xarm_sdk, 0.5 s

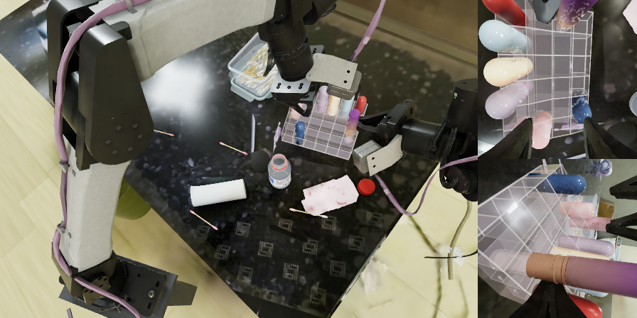R 394 -63 67, 39 84 -39, 19 34 92, 0. L 394 36 108, 0 -27 -96, -100 9 -3, 38. Camera 52 -1 554, 39 26 -88, 28 -95 -15
right.set_servo_cartesian([393.7, -62.5, 67.3, 112.8, -1.8, 154.3])
right.set_gripper_position(0)
left.set_servo_cartesian([394.3, 35.6, 108.3, -178.4, -15.6, -95.9])
left.set_gripper_position(360)

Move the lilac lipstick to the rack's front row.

right.set_servo_cartesian([386.2, -71.9, 42.2, 117.5, -5.4, 151.5])
left.set_servo_cartesian([424.4, 14.5, 129.0, -177.7, -19.9, -87.6])
left.set_gripper_position(364)
